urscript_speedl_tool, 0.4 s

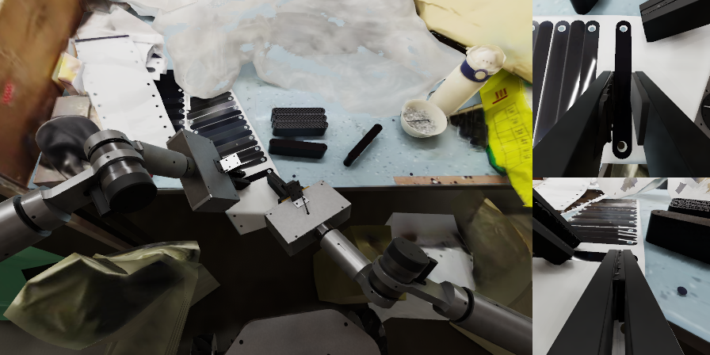R 54 536 256, -49 39 78, 85 1 53, 0. L -20 536 255, 52 81 26, 44 1 -90, 14. Camera 555, 6 90 44, 100 -7 0

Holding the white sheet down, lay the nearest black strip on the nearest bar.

speedl(in_tool([0.000, 0.000, 0.000, 0.00, 0.00, 0.00]), a=5) # right
rq_move(255) # right
speedl(in_tool([0.005, 0.001, -0.012, 0.00, -0.02, -0.01]), a=5) # left
rq_move(199) # left
